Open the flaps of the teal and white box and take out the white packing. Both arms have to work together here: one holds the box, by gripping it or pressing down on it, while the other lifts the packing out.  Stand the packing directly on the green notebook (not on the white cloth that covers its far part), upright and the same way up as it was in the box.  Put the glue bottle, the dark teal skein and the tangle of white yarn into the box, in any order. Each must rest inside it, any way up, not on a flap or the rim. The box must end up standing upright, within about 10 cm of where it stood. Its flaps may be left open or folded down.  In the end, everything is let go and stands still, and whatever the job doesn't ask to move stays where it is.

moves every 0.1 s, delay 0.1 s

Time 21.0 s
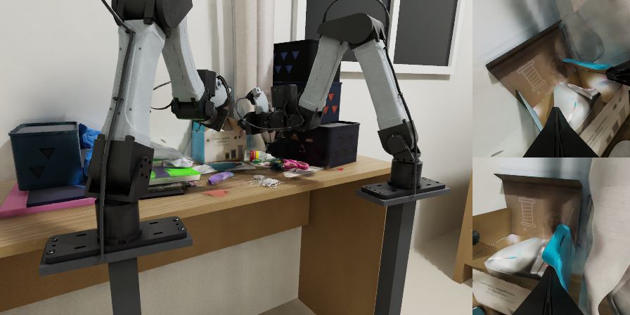C513 R504529508431512571571497570000 L482523498507520598592537486000

R505501505498502501500 L491508495497498494500
R504501504 L494509495498498497500
R501503499 L495508496498499498500
R500505496498500500500 L495509496
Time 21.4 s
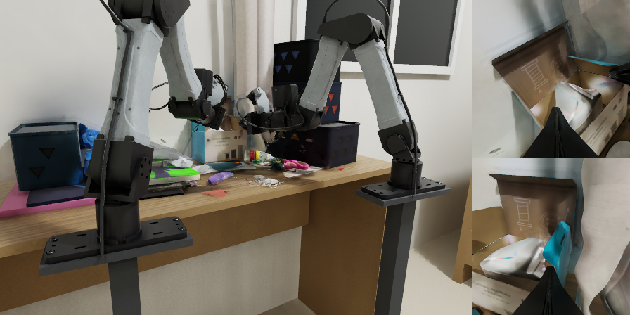C513 R504529509431512572572497570000 L481523497508520598593533485000

R499507493 L495508496
R499508491497499499500 L496508496
R499509490497499499500 L497507497
R500510489496499499500 L499504498
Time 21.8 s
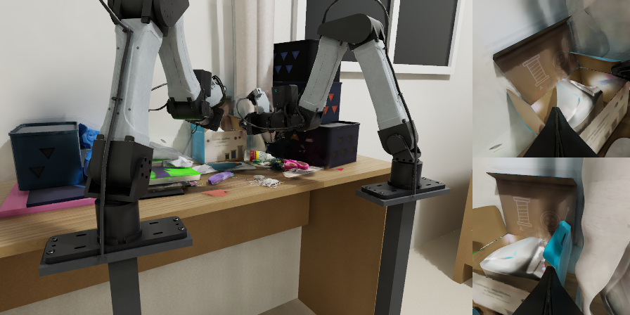C513 R504529509431512572572497570000 L480524497508521597594532486000

R500511488496499498500 L500503499
R500511488496499498500
R500511489497499498500
R501509490497499499500
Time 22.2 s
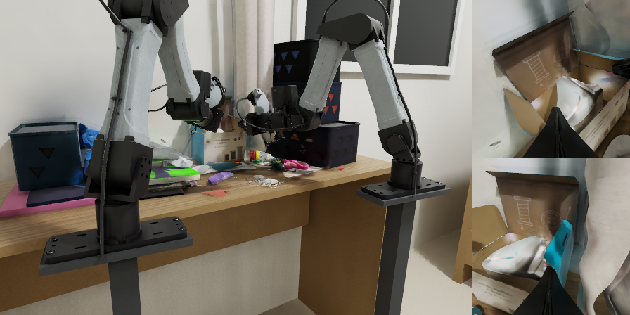C513 R504530509431513571571497570000 L479525496507522597594532486000

R501510490497499499500
R501510490497500499500
R501509490497499499500
R501506493
R501503497
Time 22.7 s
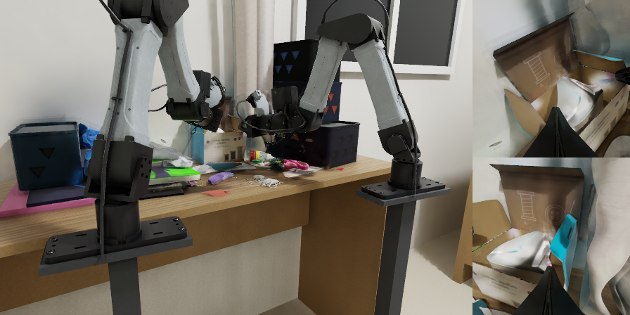C513 R504532507430515570571498571000 L479525496507522597594532486000

hold
hold
hold
hold
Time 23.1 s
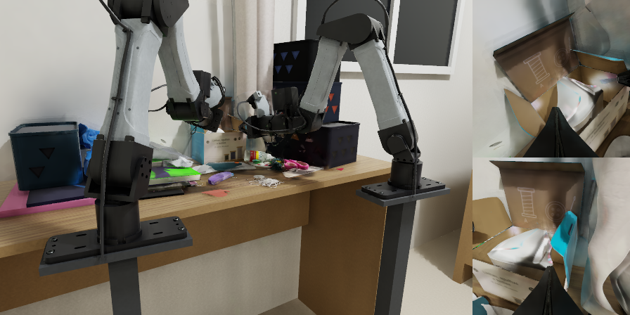C513 R504532506430515570571498571000 L479525496507522597594532486000

hold
R500502500500500499500
R500505500
R500508500499500498500
R500511500
R500509500
R500507500
R500507500 L494497497499498499500
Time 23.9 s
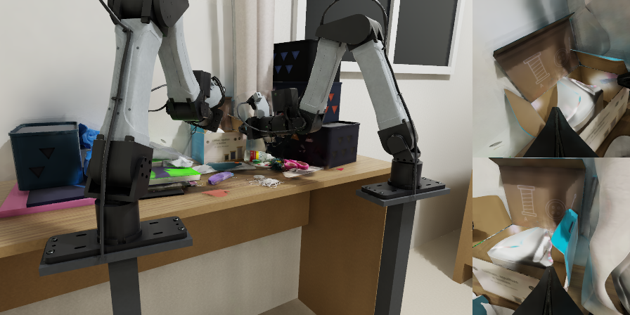C513 R504533506430516570571498571000 L479525496507522597594532486000

R500507500 L489494495499496497500
R500507500 L483493492499494490500
R500507500 L478490490499492482500
R500507500 L474491490499491477500
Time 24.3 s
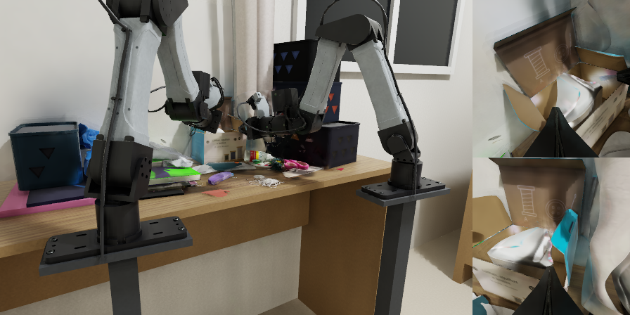C513 R504533506430515570571498571000 L477526494506523597596525488000

R500507500 L474495490498491474500
R501506500 L475500490497492474500
R501506500 L478503490497493473500
R501506500 L494494496493499485514
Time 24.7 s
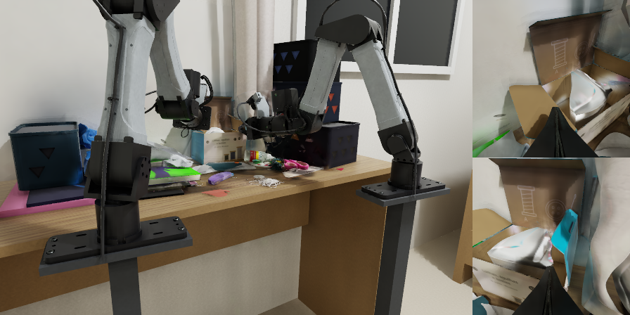C513 R504533506430515570570498571000 L469527491502526597600501498000

R501505500 L509486502489506496508
R501505500 L516476505488511505508
R501505500 L519467506490513509500
R501504500 L522463510491516511512
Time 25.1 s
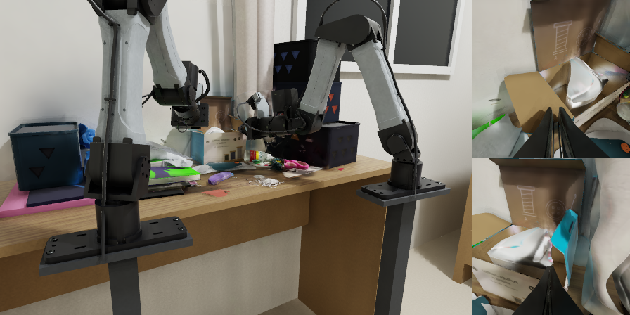C513 R504533506430515570570498571000 L471529489507546588600499492011

R500504500 L523459516493518511510
R501504500 L522465526494519511517
R500504500 L522478532492519511513
R500504500 L521496531488519511518
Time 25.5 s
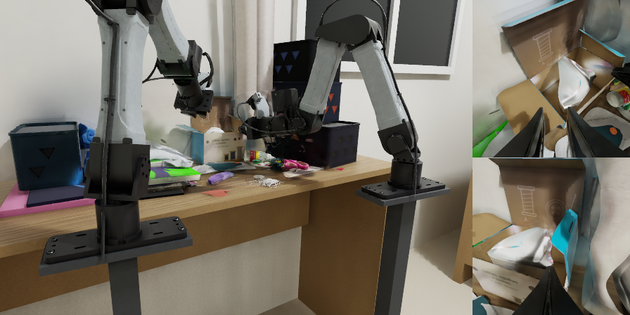C513 R504533506430515570570498571000 L476520495514559579597508477032

R501504500 L519506527486519511512
R501504500 L518503523487519509518
R501504500 L518499521489520508513
R501504500 L516499516489520506519
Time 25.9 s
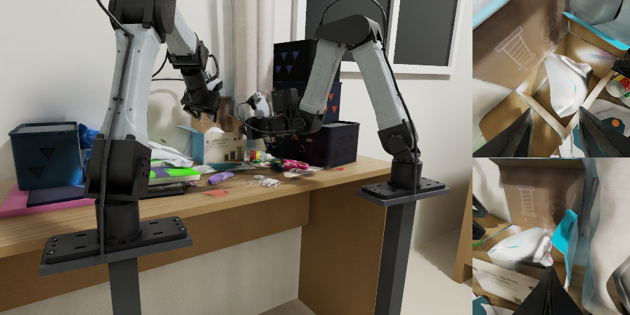C513 R504533506430515570571498571000 L480526501517577561591511460056

R501504500 L515501512488521505513
R501504500 L512503509492517503508
R501503500 L510503509496513501500
R501504500 L507504506497509500500
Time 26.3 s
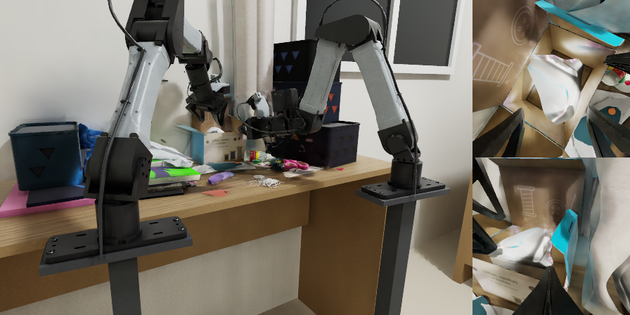C513 R504533506430515570571498571000 L483529503521586546583509445071

R500503500 L505503505498507500500
R501503500 L504504505498506500500
R501503500 L503504504497506500500
R501503500 L503505504497505499500
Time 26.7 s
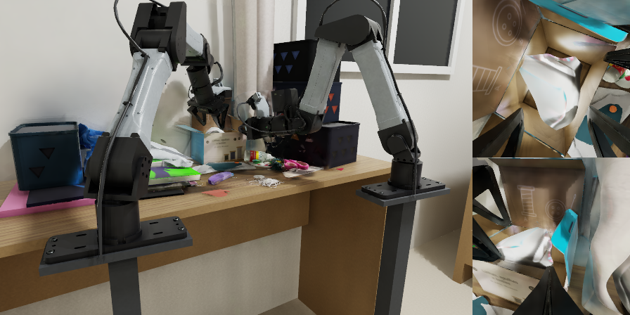C513 R504533506430515570571498571000 L483532503522588542581507442071

R501503500 L502502504499504499500
R501503500 L501499503500503499500
R501503500 L501496503501503498500
R501503500 L501496503501503498500
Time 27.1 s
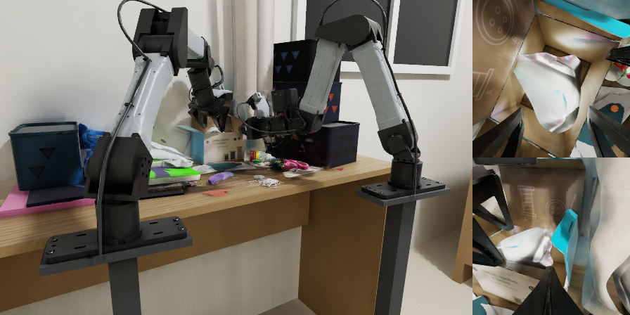C513 R504533506430515570571498571000 L484533503522589540580507440071

R501503500 L501496503
R501503500 L501496503
R501503500 L500497502
R501503500
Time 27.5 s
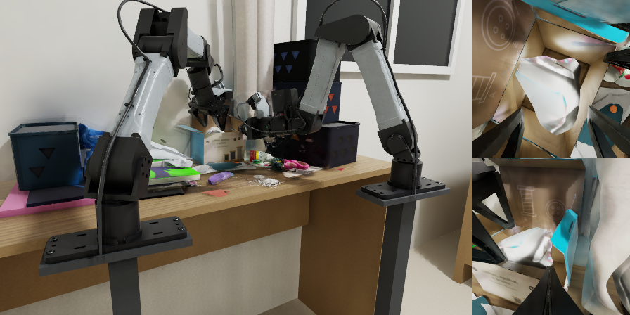C513 R504533506430515570571498571000 L484532504524588541579506439071

R501503500
R501503500
R500503500
R501503500
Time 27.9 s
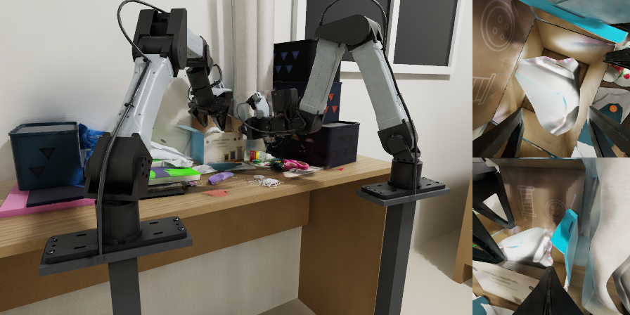C513 R504533506430515570571498571000 L484532504525588540578506438071

R501503500
R501503500 L499505502499500501500
R501503500 L499509504498500501500
R501503500 L499510504
R501503500 L498511503
R501503500 L498509503498500501500
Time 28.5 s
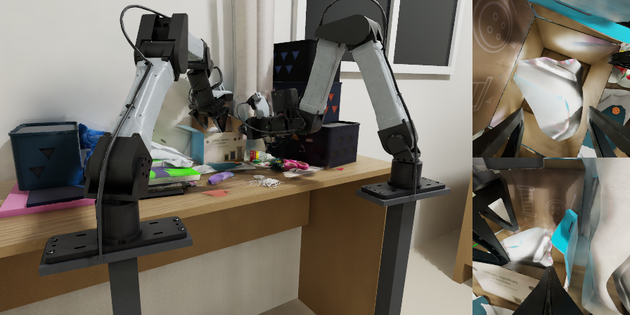C513 R504533506430515570571498571000 L484534505525589539578505438071

R501503500 L498511504
R501503500 L499509503
R501503500 L497508502
R501503500 L497509502
